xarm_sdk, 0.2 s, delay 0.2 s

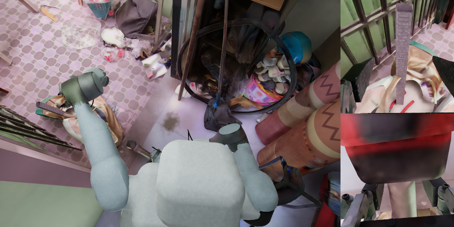R 209 182 64, 16 32 -93, -89 46 0, 48. L 437 687 328, -25 81 -53, 95 32 5, 74. Camera 3 53 1427, 35 2 -94, 7 -100 1
right.set_servo_cartesian([209.2, 181.7, 64.5, 179.9, 21.1, -117.1])
right.set_gripper_position(401)
left.set_servo_cartesian([437.1, 687.3, 327.7, 174.7, -58.0, 113.1])
left.set_gripper_position(624)

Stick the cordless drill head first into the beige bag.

right.set_servo_cartesian([211.3, 179.6, 63.5, 180.1, 21.0, -117.4])
right.set_gripper_position(31)
left.set_gripper_position(627)
